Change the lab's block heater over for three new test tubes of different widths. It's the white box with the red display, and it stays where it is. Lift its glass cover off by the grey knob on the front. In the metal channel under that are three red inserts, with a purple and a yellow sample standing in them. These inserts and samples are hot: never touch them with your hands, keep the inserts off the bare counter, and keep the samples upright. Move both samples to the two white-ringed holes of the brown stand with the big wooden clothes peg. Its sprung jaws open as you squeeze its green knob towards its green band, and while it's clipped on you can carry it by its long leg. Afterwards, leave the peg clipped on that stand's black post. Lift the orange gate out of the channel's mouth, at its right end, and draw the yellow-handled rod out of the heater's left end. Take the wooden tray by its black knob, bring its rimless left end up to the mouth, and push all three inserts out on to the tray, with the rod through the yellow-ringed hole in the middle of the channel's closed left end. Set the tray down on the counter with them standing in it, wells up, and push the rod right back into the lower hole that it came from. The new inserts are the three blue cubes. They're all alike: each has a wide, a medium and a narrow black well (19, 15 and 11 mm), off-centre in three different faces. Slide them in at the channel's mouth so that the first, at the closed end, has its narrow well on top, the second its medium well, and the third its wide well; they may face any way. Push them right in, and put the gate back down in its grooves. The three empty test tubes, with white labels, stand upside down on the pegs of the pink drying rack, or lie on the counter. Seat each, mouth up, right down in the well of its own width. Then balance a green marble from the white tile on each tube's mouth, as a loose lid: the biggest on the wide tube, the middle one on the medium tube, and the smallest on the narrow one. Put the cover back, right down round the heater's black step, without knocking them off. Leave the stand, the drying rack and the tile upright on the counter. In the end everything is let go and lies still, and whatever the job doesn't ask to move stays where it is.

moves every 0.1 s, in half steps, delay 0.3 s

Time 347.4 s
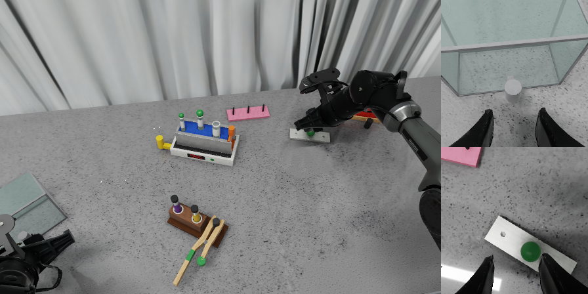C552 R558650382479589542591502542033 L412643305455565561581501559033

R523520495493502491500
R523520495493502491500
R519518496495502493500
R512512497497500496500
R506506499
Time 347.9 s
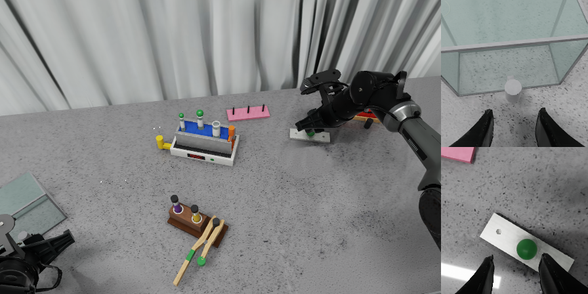C552 R559651382481589540591501541033 L412643305455565561581501559033

R502504498
hold
hold
hold
R497512506
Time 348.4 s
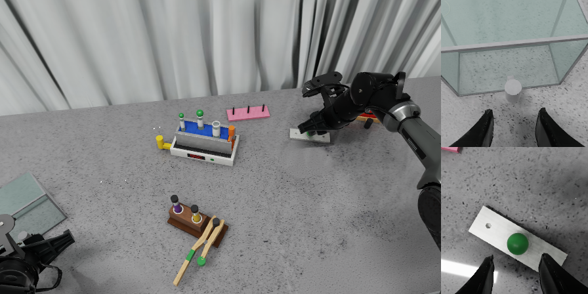C552 R561653382483591539591500541033 L412643305455565561581501559033

R495522511
R495520511
R494518513
R492516513
R492514513
R493510511
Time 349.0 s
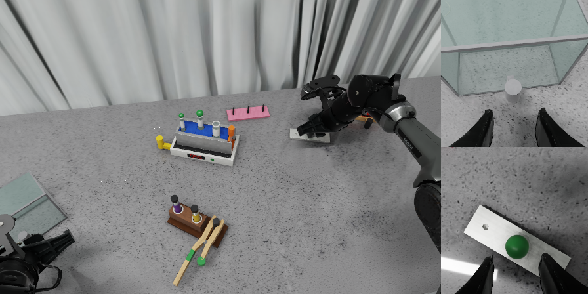C552 R561656382483591537591500541033 L412643305455565561581501559033

R491510509
R491512509
R491512509
R489512509
R489508507
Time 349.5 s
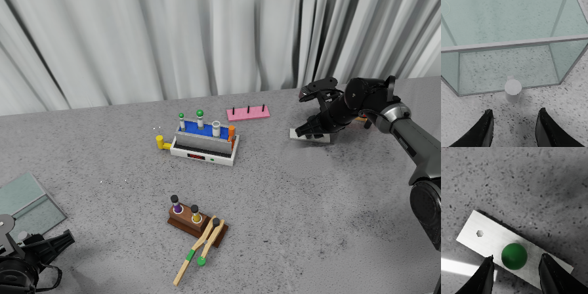C552 R561659384484591537591500540033 L412643305455565561581501559033

R489502505
R492498503
R492498503
R492496503
R492496503
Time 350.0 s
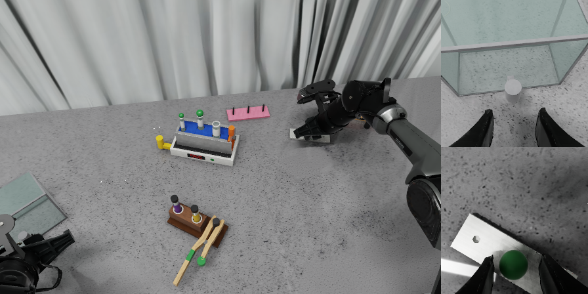C552 R561661385484591537591500541033 L412643305455565561581501559033

R494498501
R496498502
hold
R498496500
hold
R500498500500502500482
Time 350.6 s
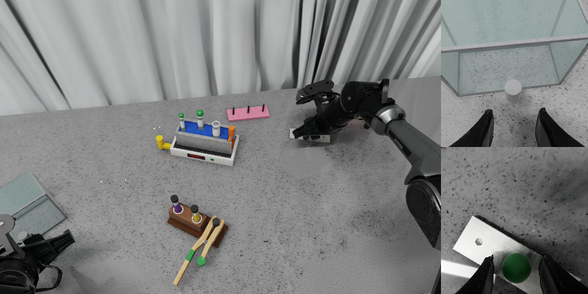C552 R560661385483591538591499541033 L412643305455565561581501559033

R500496500500500500482
R500498500500502500491
R500496500500502500495
R500498500500502500495
R500498500500500500495
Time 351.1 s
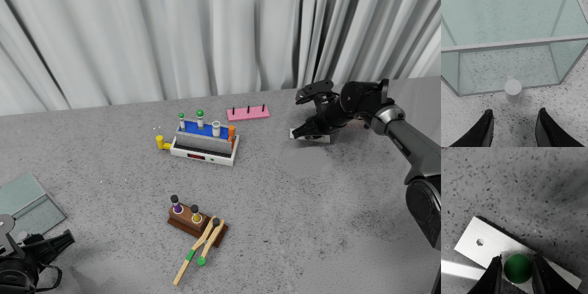C552 R560661385483591538591499541021 L412643305455565561581501559033

R502498500500500500505
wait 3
R500474500 L493512511
R500448500 L485522520500498500500
R485436494504496502500 L478532530
R469436488507492505500 L476536531
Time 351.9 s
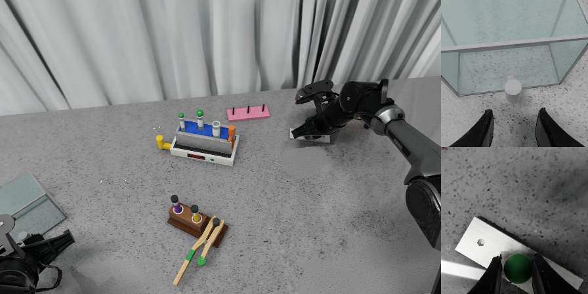C552 R560661385483591538591500541021 L411643305455565562581500559033

R446448481513488510500 L478532530
R426456477515484512500 L481528526500498500500
R424466477514482514500 L483524520
R420470478516482514500 L491516511
R416470480518482514500 L496510503
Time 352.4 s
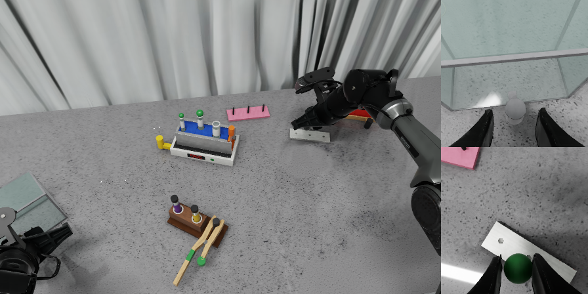C552 R555650384480589542590500544021 L407648310454565561580501560033

R418466482518482514500 L498506498
R414464481518482516500 L500504496
R414464481518482516500 L500504496
R414464481520484517500 L500504496
R414464481520484517500 L498504496
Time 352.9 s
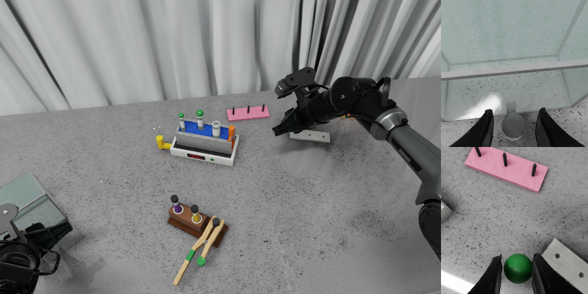C552 R538643378466581547582501557021 L406650313454565561580501560033

R414462481520484519500
R415462484520484519500
R417460484520484519500
R425464487518486516500
R433468488516488516500
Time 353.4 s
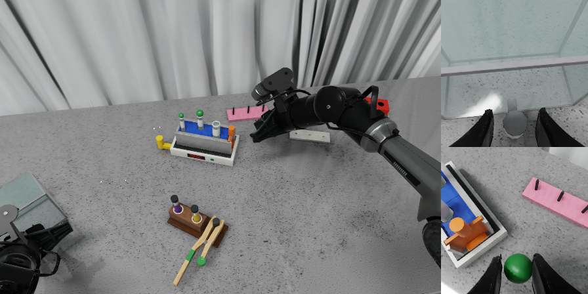C552 R521637373452572551573501568021 L406651312454565561580501560033

R446472493512492514500
R456476497511494511500
R464478498511496511500
R468478500509496511500
R471480503509498511500
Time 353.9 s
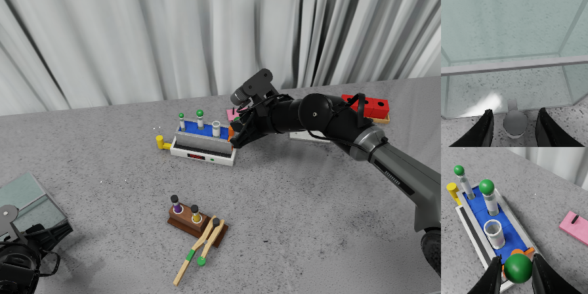C552 R509632369443565551566500575021 L406651312454565560580501560033

R479484504507500509500
R483492506505502509500
R487502506503502506500
R487508506503502506500
R487510506503502506500
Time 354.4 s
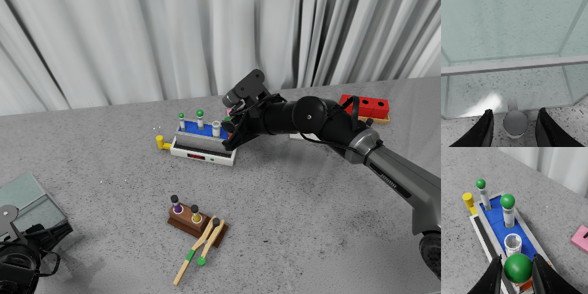C552 R505630368439561551563498577021 L406651312454565560580501560033

R489508507503502506500
R491504507501502506500
R493502507501502506500
R495502507501504506500
R495502509502504504500
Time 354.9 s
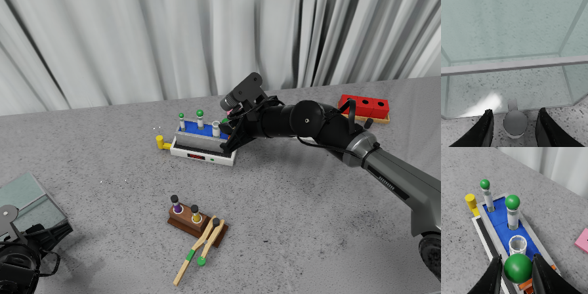C552 R503632368438559551563498578021 L406651312454565560580501560033

R497500510500504504500
R495500507
R495502505
R498498504
R498496504
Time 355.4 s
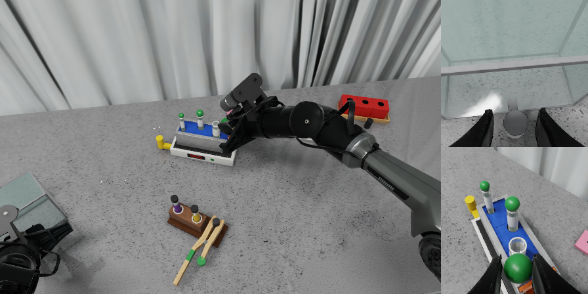C552 R503632368438559552563498578021 L406651312454565560580501560033

R498496502
hold
hold
hold
hold
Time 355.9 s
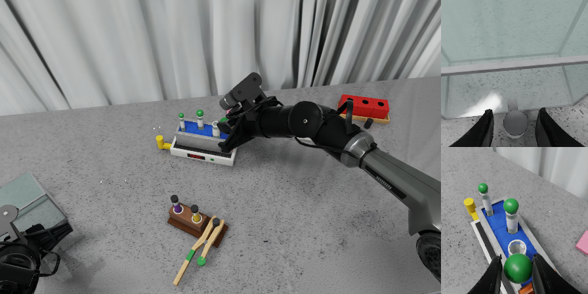C552 R503632369438558552564499577021 L406651312454565560580501560033

R491502509
R482502516
R482502514
R487506510
R489508509
R489506509
R491506507
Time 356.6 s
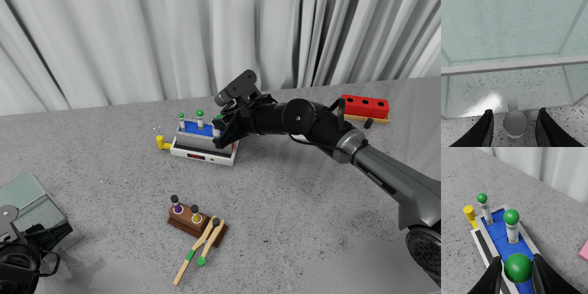C552 R499632371437557553564500577021 L406651312454565560580501560033

R496508503
R500512500
R502514498
R502508498
R502506498
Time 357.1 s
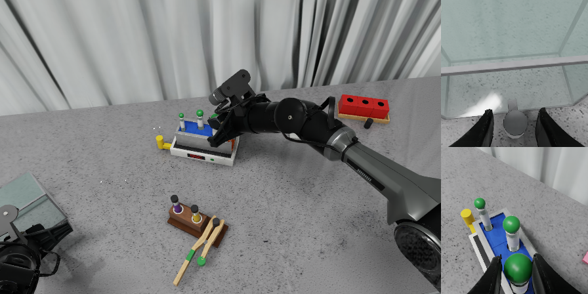C552 R497634373437558552564501577021 L406651312454565560580501560033

R502504496
R502504496
R502504496
hold
hold
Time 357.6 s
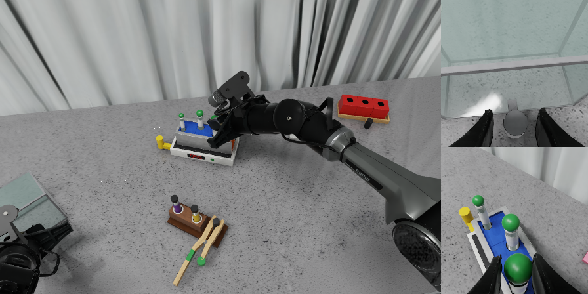C552 R497635373438558552564500577021 L406651312454565560580501560034

R500496498
R500496498
R500496498
R500496498
R500496500
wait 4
R500498500502500502514 L500500500500500500466
R500496500502500502513 L500500500500500500466
R500498500502500500507 L500500500500500500481
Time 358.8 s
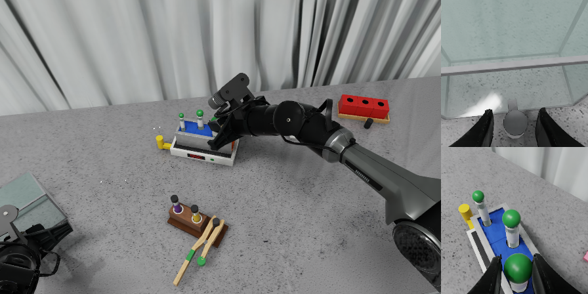C552 R497636373438558552564499577021 L406651312454565560580501560034

L500500500500500500483
L500500500500500500483
L500500500500500500483
hold
hold
hold
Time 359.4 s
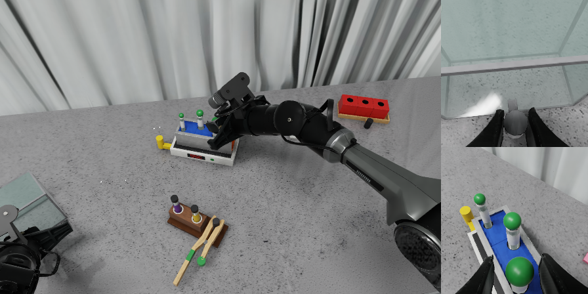C552 R497635373437557553564499577033 L406651312454565560580501560017

hold
R509482493 L502468502502500500490
R518466486 L502436502
R522456483 L515414510504506502490
R522458483 L527398523510512503490
R522468487 L536396533514518504490
R536482488 L544398538514520504490
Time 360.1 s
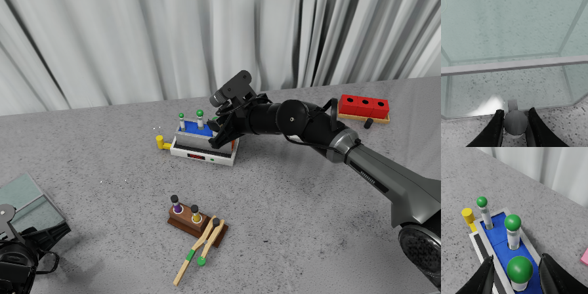C552 R498632372437557553564499577033 L405649311454567558579502562017

R548492488498498500500 L551400541514522504490
R558502489 L555398543516524502490
R539506491 L540418535516518502490
R546510485496496502500 L542418535516518504490
R559510481496494502500 L548414538516520504490
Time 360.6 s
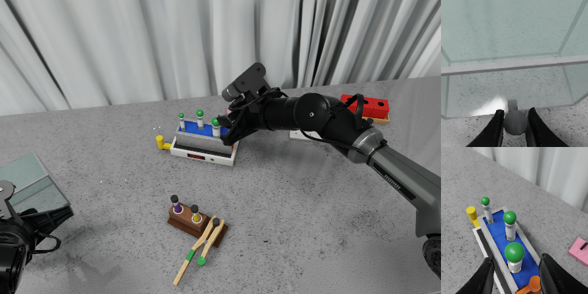C552 R505625369437557553564498577033 L413635315459567562584501554017

R575512477496494502500 L555402543518524502490
R555512482496494502500 L540418537516518502490
R553512480496494503500 L542420537516520502490
R557516475494492503500 L548414540516520502490
R570518470492492503500 L557404543518524502490
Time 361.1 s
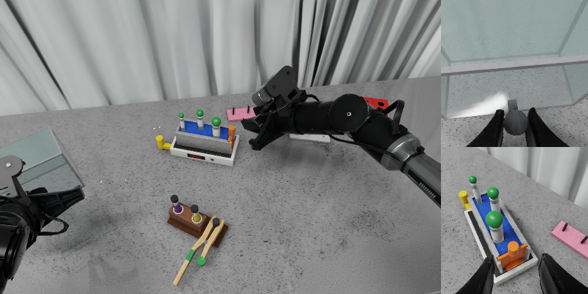C552 R518625366437556554563496578033 L421623319467565568589499545017

R547516478491492505500 L544416536518520502490
R545516475491492505500 L544416536518520502490
R552518472491490507500 L550412536518520502490
R564520468489490507500 L559400541518524502490
R542518473489490507500 L546414534518518500490
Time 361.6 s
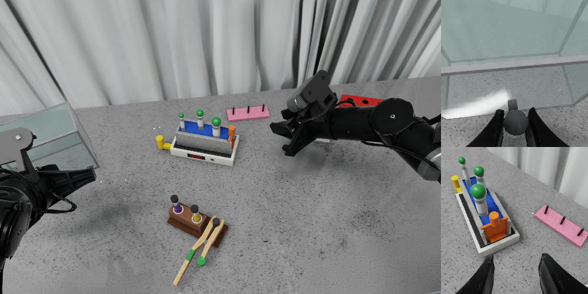C552 R531624363436555554562494578033 L429613324474564572594498535017

R513516479489490509500 L548416534520520500490
R490516485489490509500 L556416537520522500490
R484516486487492510500 L567408542520526500490
R483518488487492510500 L554418533520522500490
R483518488485492510500 L558424533520524498490
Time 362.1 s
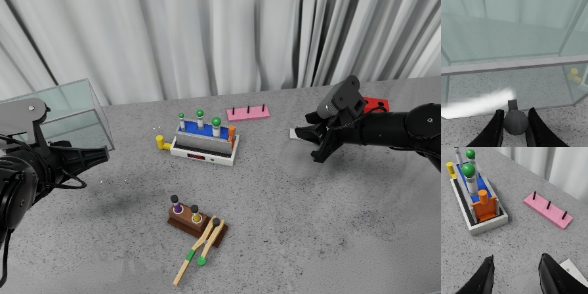C552 R543624360436555555561492579033 L437604330482564575597498525017

R487516492487494508500 L566426538520526498490
R492516497491496505500 L579420544522530499490
R496510500494498503500 L562426534522522499490
R498506500 L565432532523524497490
L570434535523526497490
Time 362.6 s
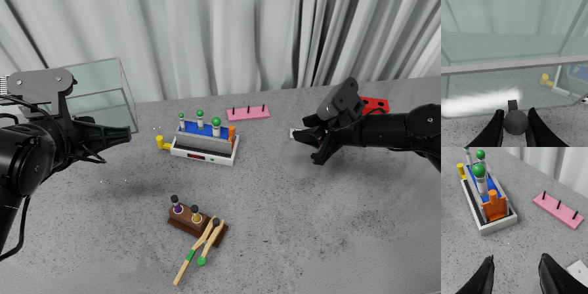C552 R541626358433555550559498581033 L450597338493563577600499509017

L583432542525530497490
L565434530523524495490
L567434528523524493490
L573432531525526493490
L586428537527530493490
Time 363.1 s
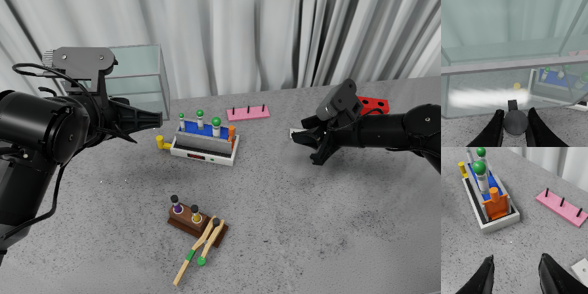C552 R541626358432555549558499581033 L461596344503563578600500497017

L568430524527524493490
L570426525527526491490
L575420529527528489490
L583416532529530489490
L579430530526526489490
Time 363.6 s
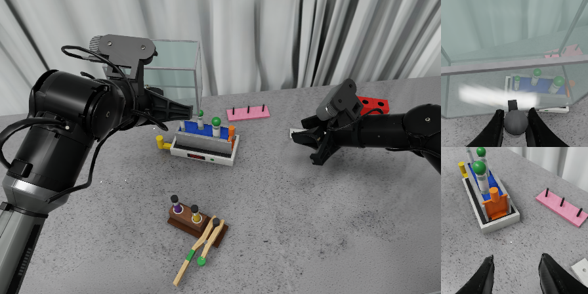C552 R541626358432555549558499581033 L473597352513564576598501482017

L571446527521524491490
L552456522519516490490
L536458516517510490490
L524440505520506488490
L519416496526506485490
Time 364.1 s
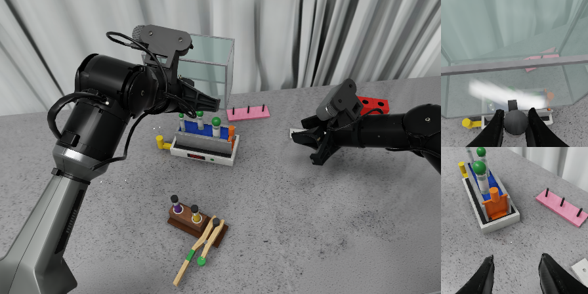C552 R541626358432555549558499581033 L485602361523565573595501469017

L516402488528506485490
L514396486528506483490
L514396486528506483490
L514396486528504483490
L510408487526504487490
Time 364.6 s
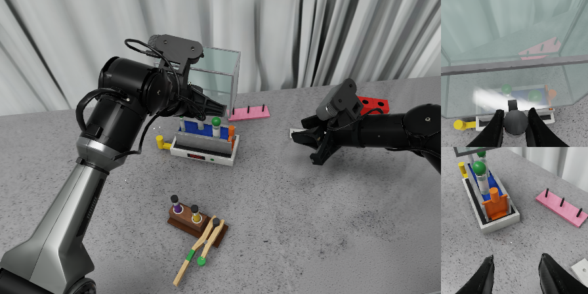C552 R541626359432555549558499581033 L487608364523568569594502467017

L507430491519502490490
L505462495511502493490
L502492500
L503532504496500502490
L501560506491498505490
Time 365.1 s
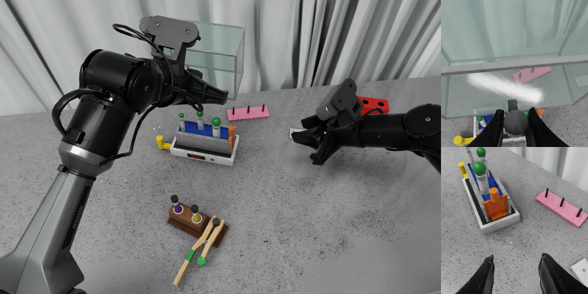C552 R541626359432555549558499581033 L489595362528557577594500466017

L499570506489498507490
L500566504489498505490
L498552504493498505490
L496530502
L496522502498498502490
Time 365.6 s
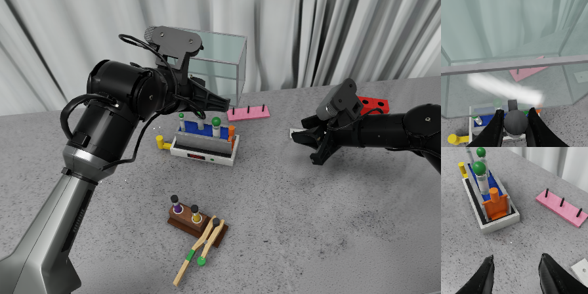C552 R541626359432555549558499581033 L490602362528561574594499465017

L494520499
L494522499496496502490
L494524499496496503490
L494526501496498503490
L496528502496498503490
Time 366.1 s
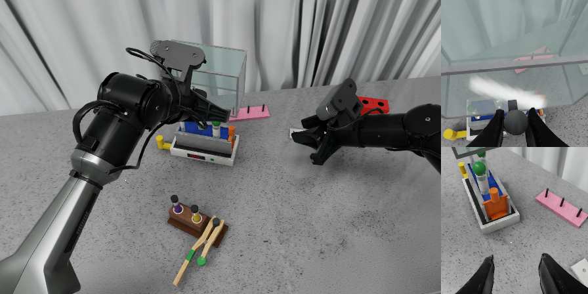C552 R541626359432555549558499581033 L490608362528563573594500465017

L496528502496498503490
L494520499
L494514499
L494510499
L494506499
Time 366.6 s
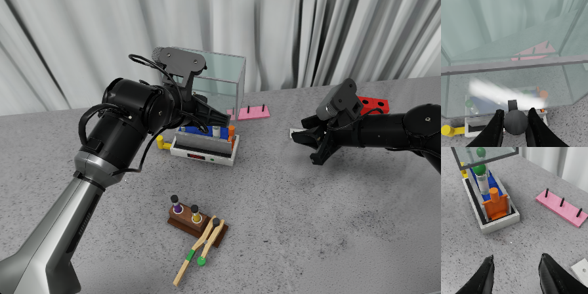C552 R541626359432555549558499581033 L490612362527564572594500465017

L494506499
L496506500
L496506500
L498504500
hold
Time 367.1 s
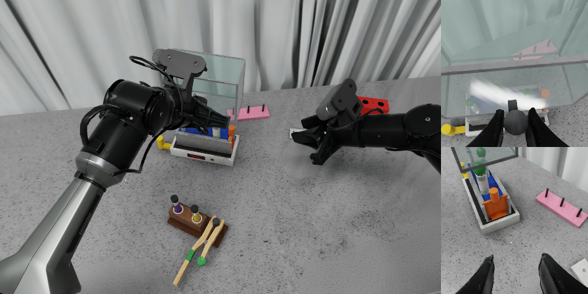C552 R541626359432555549558499581033 L490613362526564572594500466017

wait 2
L500508500
L500514500
L500516502
L500514504
L500512504
L500510504
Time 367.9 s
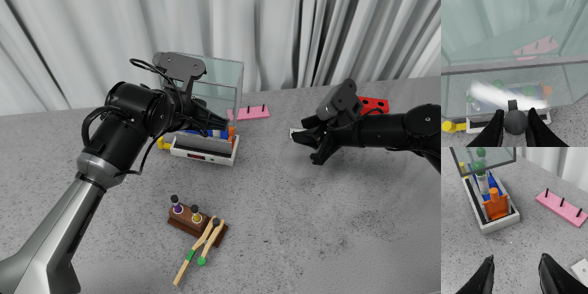C552 R541626359432555549558499581033 L489615362525566571594501466017

L500510504
L500512504
L500512504
L500512504
L500512504
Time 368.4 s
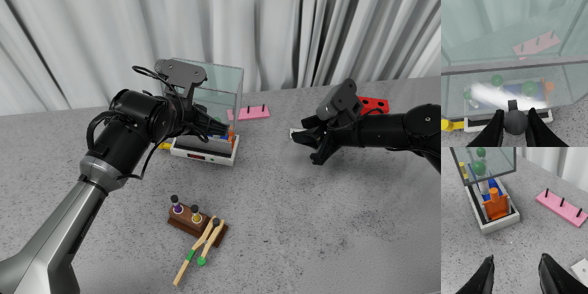C552 R541626359432555549558499581033 L489618362525566571594501466017

L500510504
L500510504
L500512504
L500510504
L500512502
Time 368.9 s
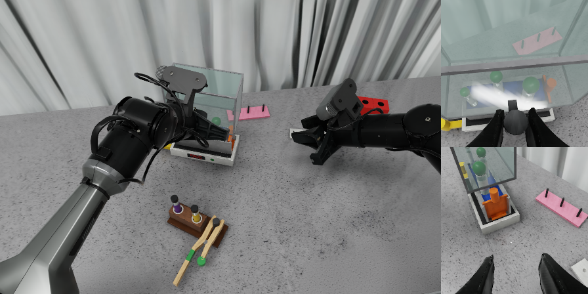C552 R541626359432555549558499581033 L489621362525566571594501466017

L500512502
L500510504
L500512504
L500512504
L500512504
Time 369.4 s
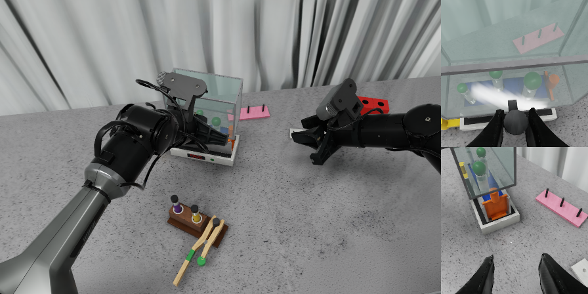C552 R541626359432555549558499581033 L489625362525566571594501466017

L500512504
L500512504
L500512504
L500512502
L500512502
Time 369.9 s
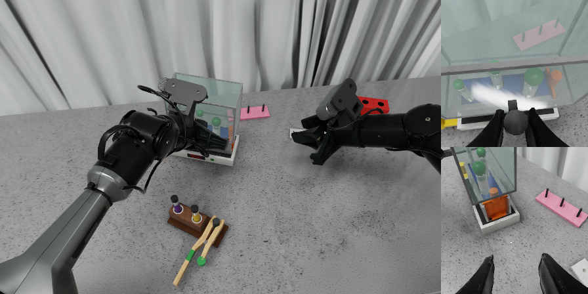C552 R541626359432555549558499581033 L489628362525566571594501466017

L500512502
L502512504
L502512504
L502512504
L500514504
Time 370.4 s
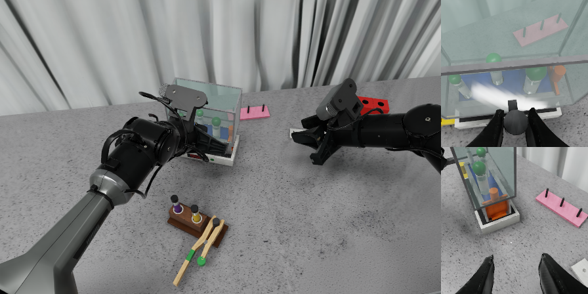C552 R541626359432555549558499581033 L489631362525566571594501466017

L500516504
L500516504
L498516504
L498516504
L497516506
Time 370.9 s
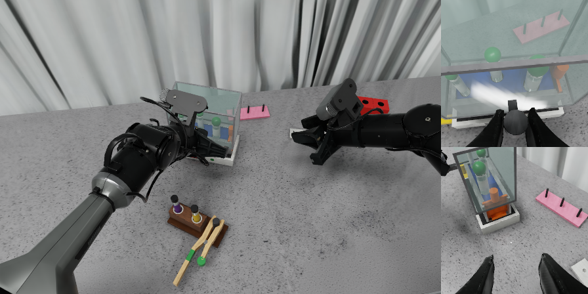C552 R541626359432555549558499581033 L489634362525566571594501466017

L497516506
L497516506
L495518505
L495520505
L495520507
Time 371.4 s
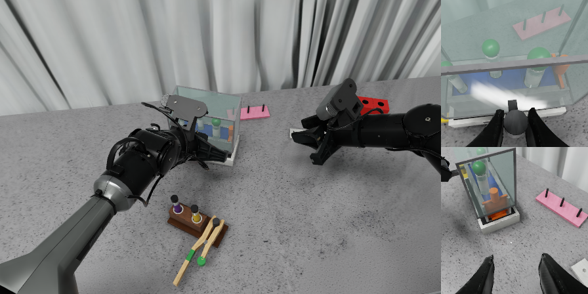C552 R541626359432555549558499581033 L489637362526565571594501466017

L497520508
L497516508
L495512505
L495510505
L495510505
